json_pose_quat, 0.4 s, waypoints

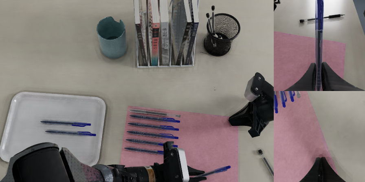R 288 -240 14, -5 69 -72, 80 -40 -45, 0. L 138 -133 40, 13 -88 -46, -99 -14 -1, 8. Camera 3 -4 853, 40 2 -92, 1 -100 -2
{"right": {"position": [0.288, -0.240, 0.014], "rotation": [0.346, -0.825, -0.423, -0.147], "gripper": 0.000}, "left": {"position": [0.138, -0.133, 0.040], "rotation": [0.338, 0.643, -0.562, 0.395], "gripper": 0.008}}

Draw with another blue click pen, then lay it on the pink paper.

{"right": {"position": [0.287, -0.243, 0.010], "rotation": [0.336, -0.828, -0.426, -0.141]}, "left": {"position": [0.165, -0.133, 0.031], "rotation": [0.321, 0.662, -0.550, 0.395], "gripper": 0.000}}
